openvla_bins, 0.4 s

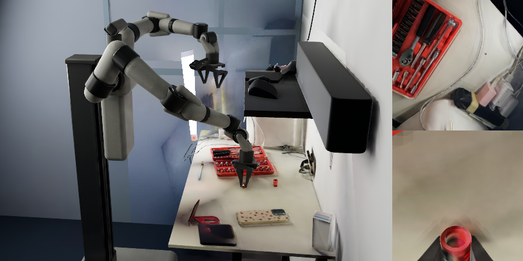R 186 211 1789, -8 99 6, 96 10 -27, 16. L 66 -205 1980, -2 94 35, -62 -29 73, 89. Camera 825, 0 -94 -34

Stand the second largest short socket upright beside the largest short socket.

135 107 119 146 145 116 0 128 128 128 128 128 128 253
